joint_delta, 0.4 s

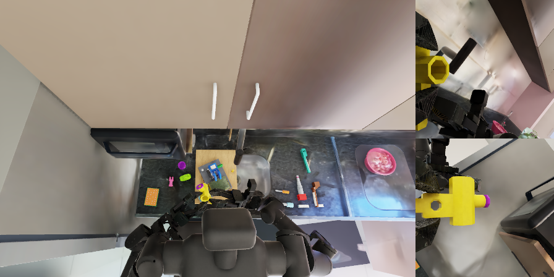R joints 7 -42 36 -114 -60 5 52, 233 42 243, 4 97 25, 81 12 -58, 36. L joints 56 29 8 -134 -30 -43 -7, 227 64 298, 60 -80 9, -46 -44 -77, 55. Camera 77 58 1347, 39 -1 -92, 0 -100 1

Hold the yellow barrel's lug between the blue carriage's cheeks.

R500500500500499499500464 L498498497502498499500445
